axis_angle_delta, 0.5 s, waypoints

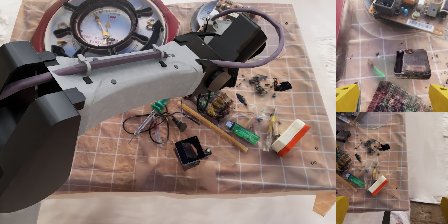R 273 -321 308, 47 0 -88, 1 -100 1, 94. L 409 -71 85, 67 -8 -74, -13 -99 -1, 71. Camera 54 3 556, 43 4 -90, 5 -100 -2

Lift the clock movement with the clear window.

left position: 1.0 -2.3 -0.4; rotation: -0.41 -0.91 0.07 2.2; gripper: 7.0
